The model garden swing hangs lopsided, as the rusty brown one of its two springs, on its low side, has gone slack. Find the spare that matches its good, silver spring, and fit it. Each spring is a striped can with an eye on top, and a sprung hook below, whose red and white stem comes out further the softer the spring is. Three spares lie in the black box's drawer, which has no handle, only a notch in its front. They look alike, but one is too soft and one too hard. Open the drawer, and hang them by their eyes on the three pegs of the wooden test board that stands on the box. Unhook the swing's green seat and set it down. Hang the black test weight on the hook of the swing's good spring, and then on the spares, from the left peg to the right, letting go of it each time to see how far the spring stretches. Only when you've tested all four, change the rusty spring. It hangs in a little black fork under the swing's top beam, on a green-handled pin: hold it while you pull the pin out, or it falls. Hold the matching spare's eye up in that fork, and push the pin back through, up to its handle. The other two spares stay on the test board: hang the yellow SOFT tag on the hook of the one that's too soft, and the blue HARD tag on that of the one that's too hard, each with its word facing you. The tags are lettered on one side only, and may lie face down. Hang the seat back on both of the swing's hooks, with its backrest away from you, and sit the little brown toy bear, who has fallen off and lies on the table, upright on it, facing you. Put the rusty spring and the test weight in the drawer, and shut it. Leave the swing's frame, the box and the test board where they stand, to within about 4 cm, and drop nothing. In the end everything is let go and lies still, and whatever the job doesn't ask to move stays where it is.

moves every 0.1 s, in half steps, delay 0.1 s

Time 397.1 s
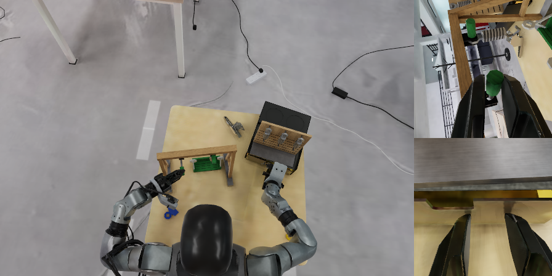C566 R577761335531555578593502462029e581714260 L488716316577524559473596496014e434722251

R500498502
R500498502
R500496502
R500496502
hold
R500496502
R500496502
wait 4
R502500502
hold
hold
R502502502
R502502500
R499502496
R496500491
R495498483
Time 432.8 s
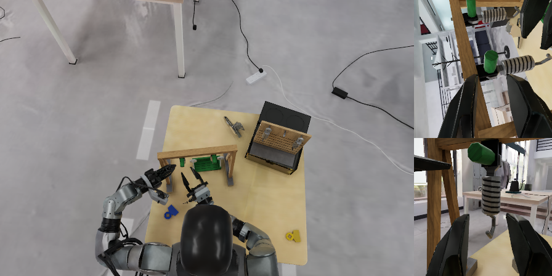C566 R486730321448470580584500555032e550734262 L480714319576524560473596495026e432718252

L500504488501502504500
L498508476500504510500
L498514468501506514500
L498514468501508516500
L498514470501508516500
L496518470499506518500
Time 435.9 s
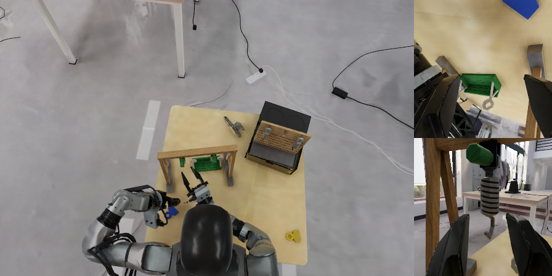C566 R486729321448469580584501554032e550734262 L476743296542587525412534532060e427704257

L491536483499518525500
L490536481496518523500
L493532485498518523500
L493530485498518521500
L493528485499516516500
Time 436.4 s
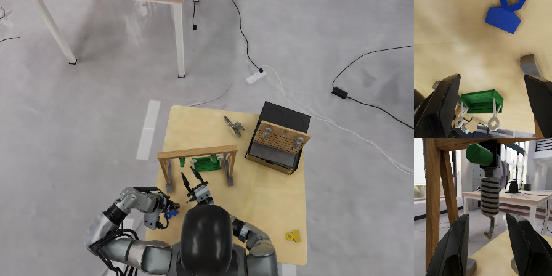C566 R486729321448469580584501554032e550734262 L475748294531593520413519545060e429704261

L493526487499514514500
L494522491501514514500
L494520491501514514500
L494520491500512512500
L495518493500510512500
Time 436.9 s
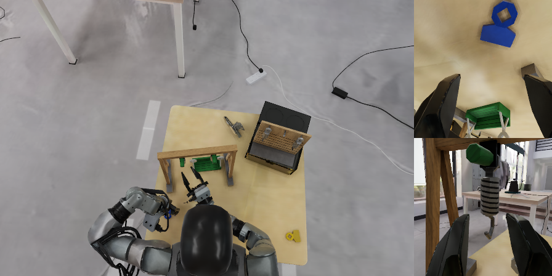C566 R486729321448469580584501554032e550734262 L475752291524596517417511554060e430706264

L497514494500510512500e502496510
L497510494500508508500e501492508
L497512493499506506500
L497514493501506506500
L497514494501508508500
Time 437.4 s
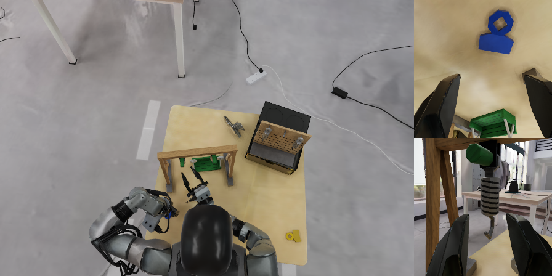C566 R486729321448469580584501554032e550734262 L474754290520597515420507559060e430705266

L497514494502510510500
L497514494500512510500
L497514493500510510500
L497512494501508506500
L497512494501508506500
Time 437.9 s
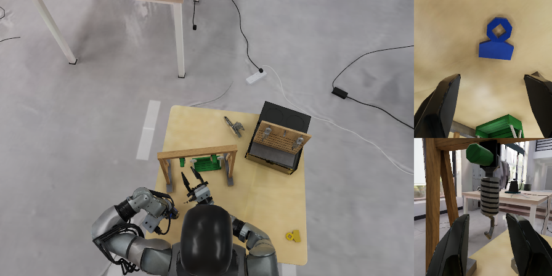C566 R486729321448469580584501554032e550734262 L474756289516598514424503564060e431706267

L497512496501510508500e501492508
L497510496501508508500e501490508
L497510494501504506500
L499508494
L498504500
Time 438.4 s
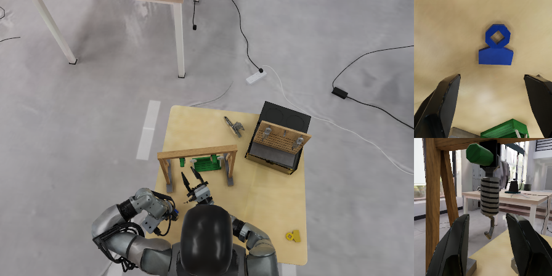C566 R486729321448469580584501554032e550734262 L474758288513598514427500568060e431705268

L498504500
L496504501
L496504503
L498504502
hold
hold
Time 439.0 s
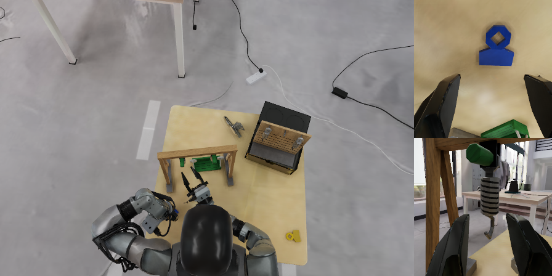C566 R486729321448469580584501554032e550734262 L473758287513598514427500568060e431705268

hold
hold
hold
hold
hold
hold
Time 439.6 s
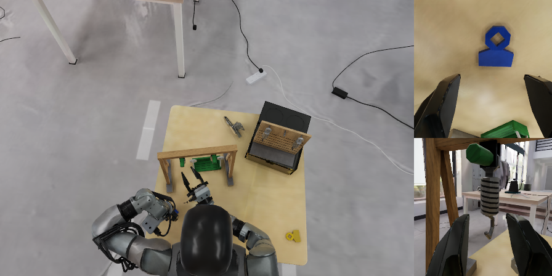C566 R486729321448469580584501554032e550734262 L473758288512598514427499569060e431706268

L500506502
L501512504
L499522506
L498528509502500500500
L498526509
L498526513
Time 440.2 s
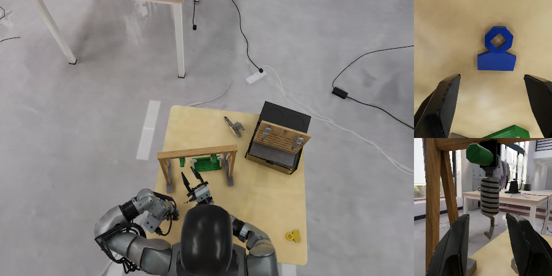C566 R486729321448469580584501554032e550734262 L474762289513598515427499568060e432709268

L498528513e505508503
L497522507e503502504
L497520505
L498520502
L500518502
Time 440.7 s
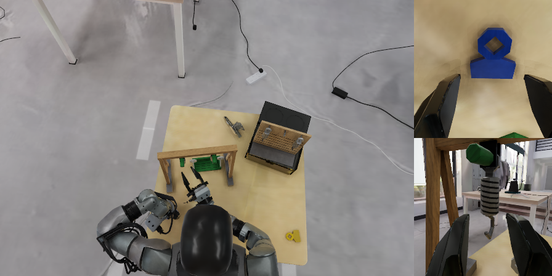C566 R486729321448469580584501554032e550734262 L474767291513598516427498569060e433711268

L498514500
L498508498
L498506498
L500504498
hold
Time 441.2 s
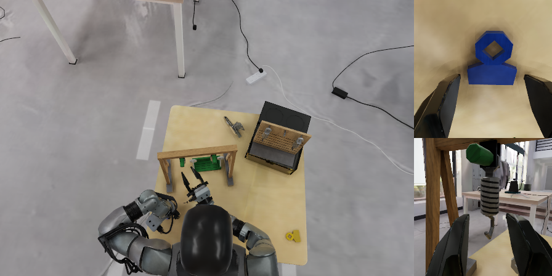C566 R486729321448469580584501554032e550734262 L474769291512598516427498569060e434713268

L500502498500500500460
L500502498500500500460
L501502496498500500460
L501502496498500500460
L501502494498500500460
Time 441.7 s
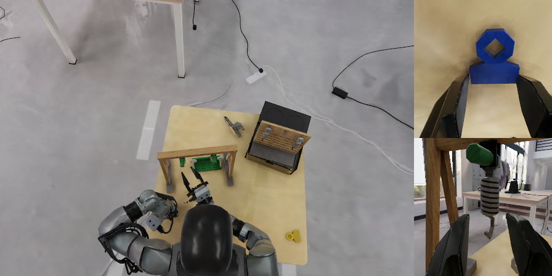C566 R486729321448469580584501554032e550734262 L474769291512598517427497569043e434713268

L499502496498500500460
L499498496
L499494496
L499482494
L499472494e491470508
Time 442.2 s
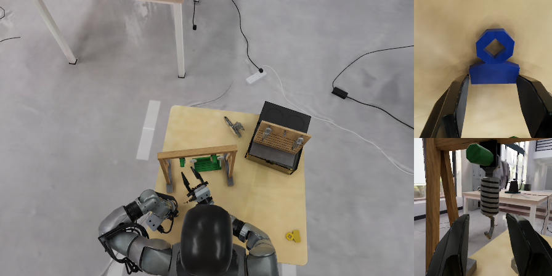C566 R486729321448469580584501554032e550734262 L474769292512598517427497568043e434712268

L503474493e493472505
L504476491
L504474489
L501472494
L502476491
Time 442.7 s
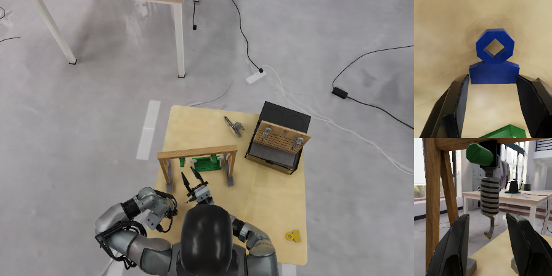C566 R486729321448469580584501554032e550734262 L474763292511598518427496568043e433707270

L503480493
L503488493
L500496492
L499498492
L499498494
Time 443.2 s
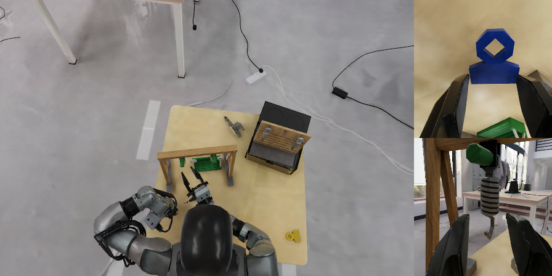C566 R486729321448469580584501554032e550734262 L474760292512598517427497568043e432705270

L499498496
L501498496
L501500496
L501500496
L499500496
L499500496
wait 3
R502502500e502500500
R504506501498496498500e506500499
R511510502497494496500e513500495
R519514503497490496500e519500492
R525516503495488497500e525498491
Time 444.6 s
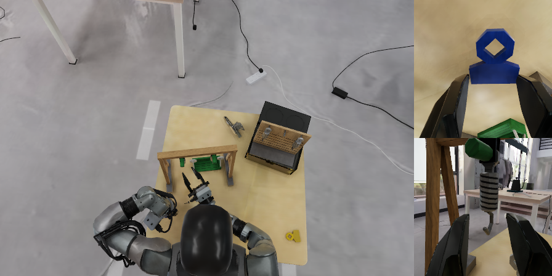C566 R487731321446471579582499557032e552734261 L474760291512598517427497568043e432705270

R533516502495486497500e530496488
R536518499495484495500e534496485
R542514494497480494500e537494483
R547510491497478494500e541490482
R552506486499476494500e543488482
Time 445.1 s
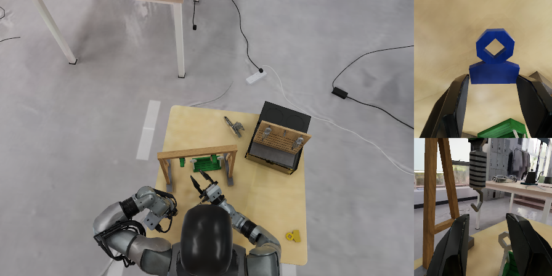C566 R495736320434478572574497567032e559733258 L474760291512598517427497568043e432705270

R553502480499474494500e545484479
R556498475501474494500e545482479
R560494470503472493500e543480478
R558490465504472491500e543476478
R560484460506472491500e541474478
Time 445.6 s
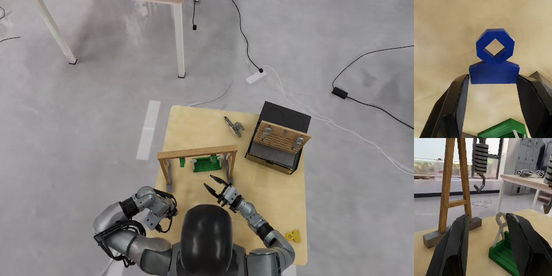C566 R507739313418484555557492582032e569729253 L474760291512598517427497568043e432705270

R557482457506470491500e539472478
R554480453508470490500e535472479
R554480453508472488500e533470482
R550478454508472488500e531470482
R547478457508474490500e526470485
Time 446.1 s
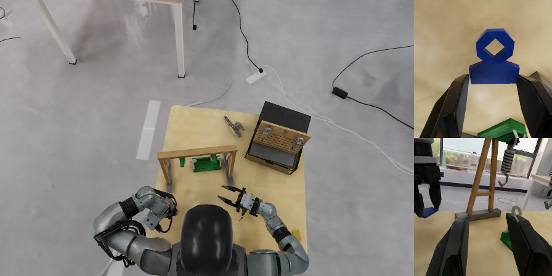C566 R518737301406492533534484593032e577723248 L474760291512598517427497568043e432705270

R541480460508478490500e522474488
R538484464506480491500e520476488
R531486472506484491500e515478491
R527488481505488493500e511484496
R519490490504494497500e507488497
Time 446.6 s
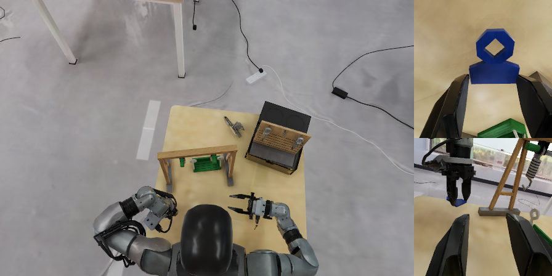C566 R526734291401498514514478597032e581718246 L474760291512598517427497568043e432705270

R514492499e504494499
R511496504
R509498506
R509500506
R509498506
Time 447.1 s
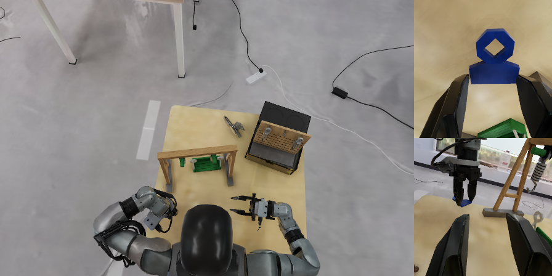C566 R527734290401499511511477597032e582717246 L474760291512598517427497568043e432705270

R509498506
R509498506
R509498506
R509498506
R507498505
R505500503
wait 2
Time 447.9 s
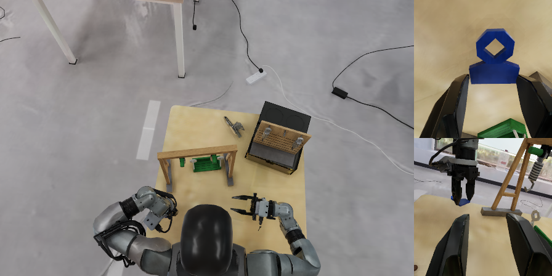C566 R528733290401499513512477597032e582717245 L474760291512598517427497568043e432705270

hold
L506500497500498498490e500500500
L519500492494494491490e502504500
L536500485486488480490e504512501
L557498479478480472490e507518503
L576490480473472462490e509524504
L587484477465464456490e511528504
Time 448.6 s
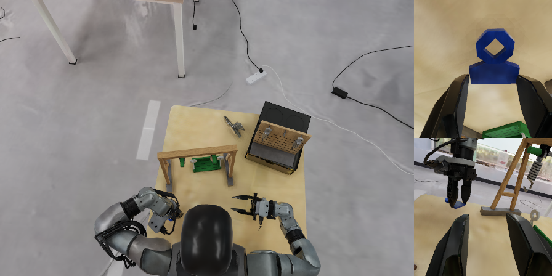C566 R528733291401499513513477596032e582717245 L481759288523597509423513562043e433707270

L593476476456458451490e513532502
L597464486450452448490e514536501
L597456494441446448490e518538501
L592450503435442449490e520540498
L586448512428440451490e520540496
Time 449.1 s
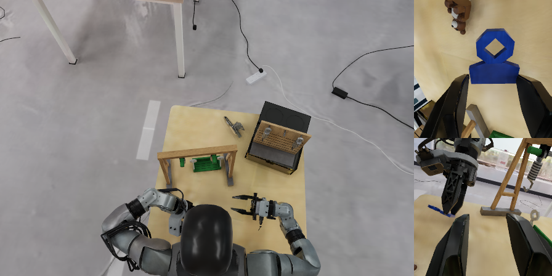C566 R528733291401499513513477596032e582717245 L502753283557581488422558521043e436715270

L575448522424442453490e521540494
L562452529419444458490e523538492
L551458533418446463490e522536490
L541464535416450467490e522534488
L533472536419456469490e524532487
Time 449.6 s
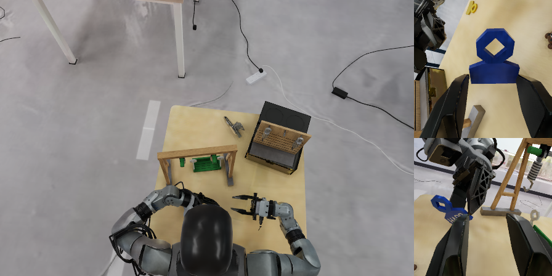C566 R528733291401499513513477596032e582717245 L516743288586547481450571451043e441724268

L527480534421464472490e524530489
L520488529428470477490e522526490
L515492524435476480490e519522490
L512496518446482484490e517518491
L510496512459488487490e513514493
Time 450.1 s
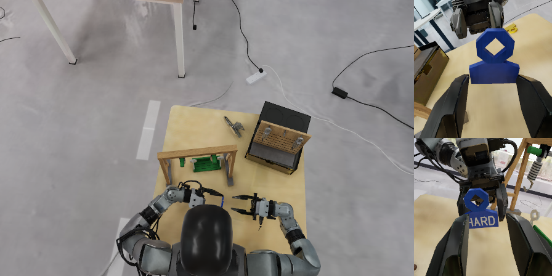C566 R528733291401499513513477596032e582717245 L521740295597521486478538410043e445729265

L507498507476494490490e509508496
L504498501489498494490e504504499
L504498497
L505496495
L506496497
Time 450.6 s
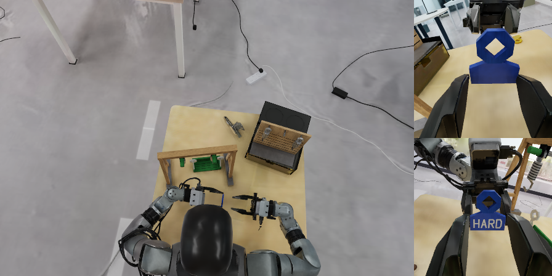C566 R528733291401499513513477596032e582717245 L522740297598515488484525404043e447731264

L504496497
L504496497
L506496497
L505496495
L503496495
L503496495
L505496495
L505496495
L505496495
L505496495
L505496495
L505496495
L504496497
L504498497
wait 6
R494500501500500500512
R488500502498500500512
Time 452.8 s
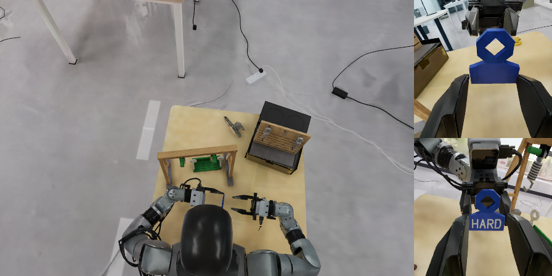C566 R528733291401499513513477596035e582717246 L522740296598513487484525404043e447731264

R484502503498500500506
R482504499
R482504499498498502500
R481502497
R486502499
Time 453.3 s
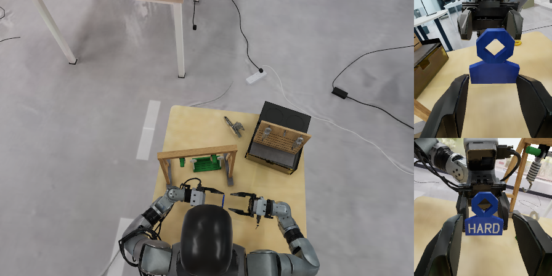C566 R525733292401498514514478596043e582718246 L522740296598513487484525404043e447731264

R485502497
R485502497
R485502497
R486502499
R486502499
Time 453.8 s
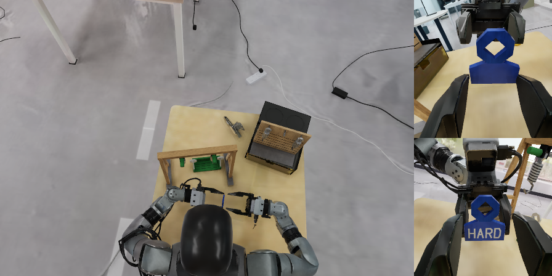C566 R523733292401498514514478597043e581718247 L522740296598513487484525404043e447731264

R487502496
R487502496
R485500497
R485500497
R485502497
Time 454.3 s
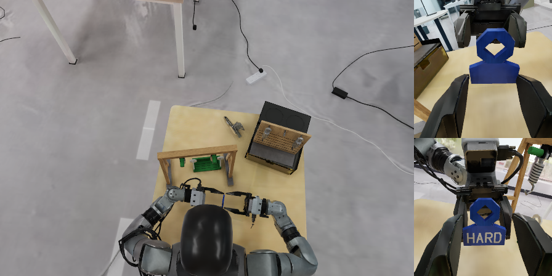C566 R522733293401498514514478597043e581719247 L522740296598513487484525404043e447731264

R487502496
R489502496
R489500496
R489500498498498500460
R491500498498498500460
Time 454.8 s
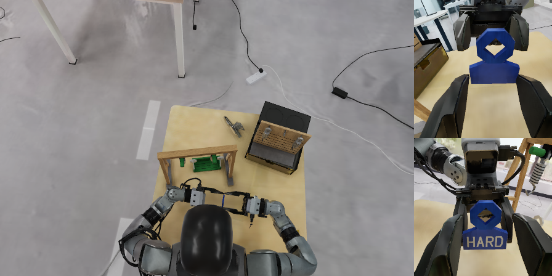C566 R520733293401498514514478597036e581719247 L522740296598513487484525404043e447731264

R493500497498498502472
R493500497500498502473
R494500499500500502473
R494500499500500502473
R494500499
R494500499
R494500499
R496500499
R496498499
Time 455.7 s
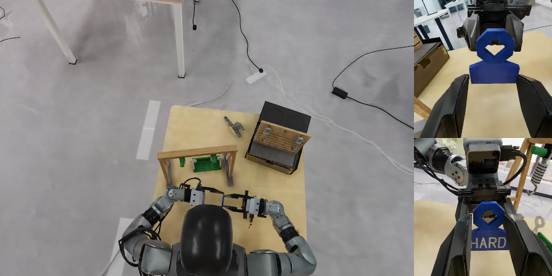C566 R520733292401498513514479597027e580719247 L522740297598514488485525404043e447731264

R496498499
R496498499
R496498499
R496498499
R496498499
R496498499
R496498499
R496498499
R496498499 L500498500500500500516
R496498499 L500498500500500500516
L500498500500500500513
R502502498 L497502507
L497502507
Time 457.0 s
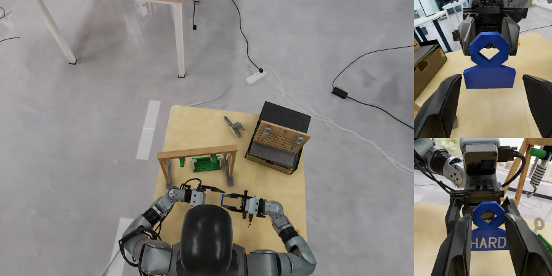C566 R519733293401497514514479597027e580719247 L522739296598513486483525405057e447731264

L497502507
L497502507
L489502508
L481500508
L475500509
L476496511
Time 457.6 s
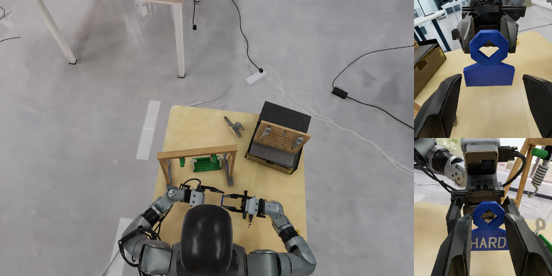C566 R519733292401497513514479597027e580719247 L521740295598514485482525405057e446731264

L480496512
L480498512
L480498512
L480500512498494500500
L480500512498494500500
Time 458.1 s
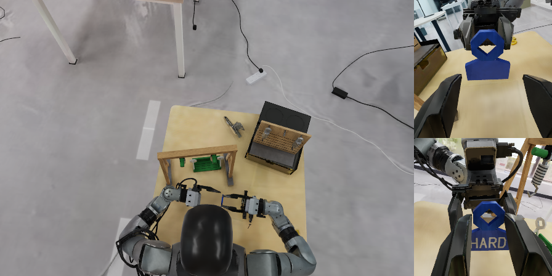C566 R519733292401497513514479597027e580719247 L518739295598513485482525405057e445730264

L480500512
L480500514
L482502514
L482502514
L480502512
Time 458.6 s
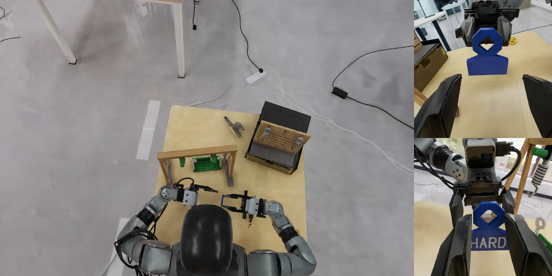C566 R519733292401497513514479597027e580719247 L516738296598513485482525405057e444729263

L480500512
L480500512
L482500514
L484502513
L488502512
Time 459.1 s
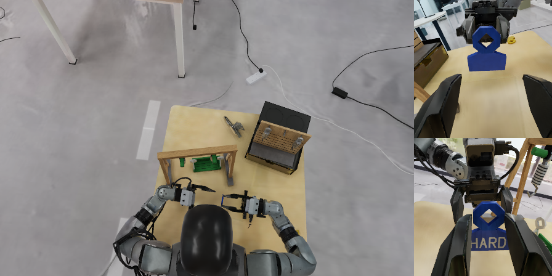C566 R519733292401497513514479597027e580719247 L514738296598513485482525405057e443728262

L490502512
L490502512
L490502512
L490502512
L492502512
L492502510
L493502507
L493502507
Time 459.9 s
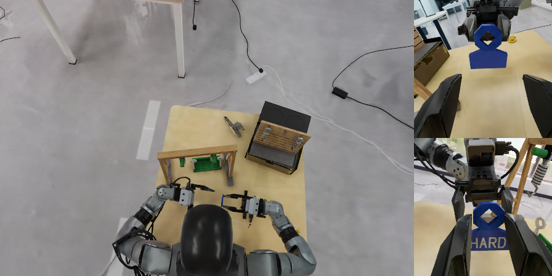C566 R519733292401497513514479597027e580719247 L513738296598513486483525405057e442728262

L496500509
L496500509
L495500507
L495500507
L495500507
L495500507
L495500507
L497500507
L499502504
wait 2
R501498506500504500490e500502498
R508494529499518504490e497506494
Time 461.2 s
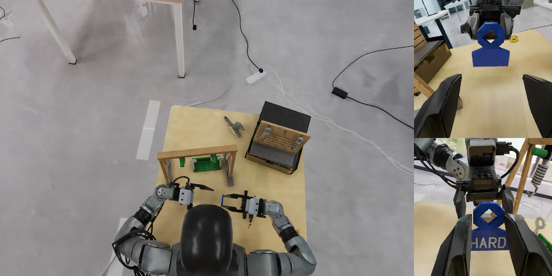C566 R519733292401497514514479597027e580720247 L512738297598513487484525404057e442728262

R517488558500538508490e492512487
R534484583500558512490e486520482
R560484601498574513490e483522475
R589484607498584513490e478524472
R619488604498592513490e478524470
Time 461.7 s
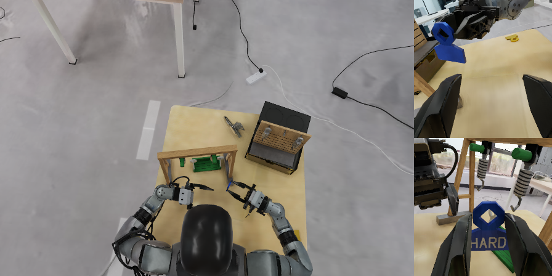C566 R527731309415490551552484584027e578723243 L512739297598514487484525404057e442728262

R641494587498596509490e478520468
R650500563497592507490e478518468
R644502538497582505490e480514471
R621504518496564503490e483510477
R580502505498542500490e489506486
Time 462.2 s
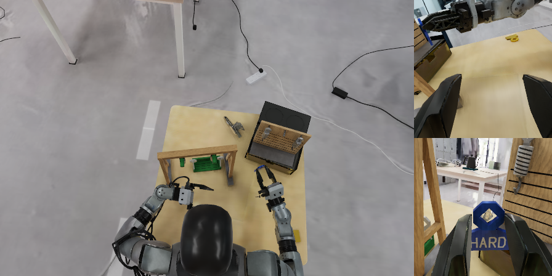C566 R557731325468488594595492531027e573727237 L512739297598513487484525404057e442728262

R537500501500520498490e495504493
R508498500500506498490
hold
R494498501
R496498501
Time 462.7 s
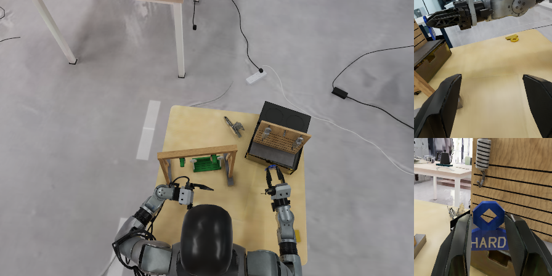C566 R565731326481489598598493518027e572727235 L512738297598513487484525404057e442728262

R496498499
R494498499
R494498499
R494498499
R494498501
R494498501
R494498499
R494500499
R494498499
R505498507502506498490e497504505
R530496527500522500490e489512518
R560494546499542504490e482520536
R583498553495558507490e476522547
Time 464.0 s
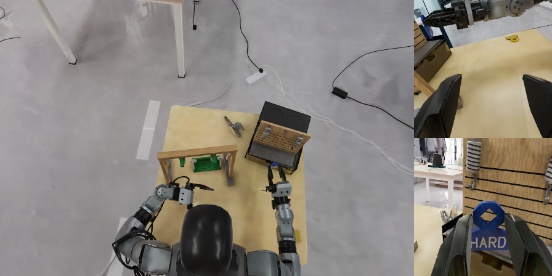C566 R569730329490488599599495509027e571728237 L512738297598513487484525404057e442728262

R590502546493566507490e473520552
R582506533491560506490e474516548
R554506518493542503490e482510532
R526504507496520499490e491504516
R506502501498506498490
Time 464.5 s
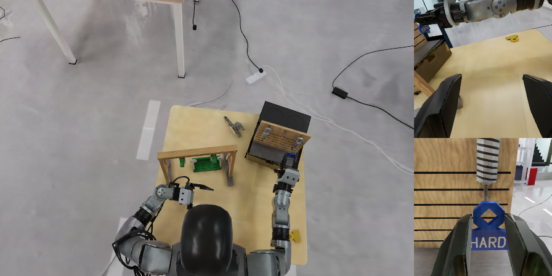C566 R585730338531492595595501469027e566732246 L512738297598513487484525404057e442728262

R496498503
R493496503
R493496503
R493494503
R493494503
R491494504
R491494504
R493494503
R492494501
R493494503
R493494503
R493496503
R492496501
R492496501
R493496503
R494496503
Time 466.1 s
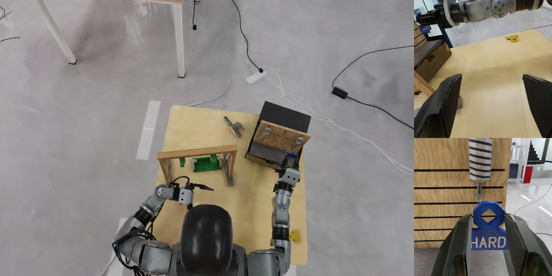C566 R586730338533493594594501467027e566732247 L512738297598513487484525404057e442728262

R494498501
R494498501
R494498501
R493498503498498498490
R493498503494498499490
R493498507486498503490
R494496509481498506490
R494496509477498508490
R494496509475498509490
